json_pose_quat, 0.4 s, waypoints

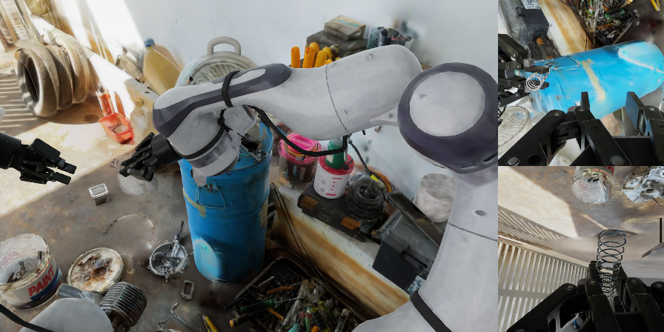R 503 262 591, 9 82 -56, -99 1 -15, 21. L 500 405 574, 3 -83 -56, 7 56 -83, 43. Camera -110 5 1150, 74 -4 -67, -3 -100 2
{"right": {"position": [0.503, 0.262, 0.591], "rotation": [0.378, -0.647, 0.600, 0.279], "gripper": 0.021}, "left": {"position": [0.500, 0.405, 0.574], "rotation": [0.033, 0.025, 0.882, -0.470], "gripper": 0.043}}

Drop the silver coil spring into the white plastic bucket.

{"right": {"position": [0.508, 0.271, 0.588], "rotation": [0.376, -0.645, 0.596, 0.295], "gripper": 0.000}, "left": {"position": [0.500, 0.365, 0.615], "rotation": [0.062, 0.031, 0.878, -0.473], "gripper": 0.042}}
